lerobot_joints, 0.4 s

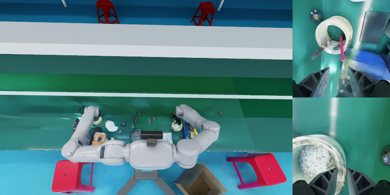R joints -35 -39 -3 -77 -1 22 53, 377 -284 50, 0 0 -100, 100 7 0, 11. L joints -91 20 108 -92 35 21 -68, 352 520 168, 16 34 -93, -97 -10 -20, 30. Camera -119 41 1436, 48 -2 -88, 0 -100 2
{"right_j1.pos": -35.3, "right_j2.pos": -38.9, "right_j3.pos": -2.9, "right_j4.pos": -77.1, "right_j5.pos": -0.8, "right_j6.pos": 22.4, "right_j7.pos": 52.9, "right_grip.pos": 13, "left_j1.pos": -91.2, "left_j2.pos": 20.2, "left_j3.pos": 107.6, "left_j4.pos": -92.4, "left_j5.pos": 35.4, "left_j6.pos": 20.8, "left_j7.pos": -68.4, "left_grip.pos": 36}

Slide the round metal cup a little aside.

{"right_j1.pos": -35.2, "right_j2.pos": -39.1, "right_j3.pos": -2.7, "right_j4.pos": -76.8, "right_j5.pos": -0.8, "right_j6.pos": 22.3, "right_j7.pos": 53.0, "right_grip.pos": 10, "left_j1.pos": -91.2, "left_j2.pos": 20.2, "left_j3.pos": 107.6, "left_j4.pos": -92.4, "left_j5.pos": 35.4, "left_j6.pos": 20.8, "left_j7.pos": -68.4, "left_grip.pos": 36}
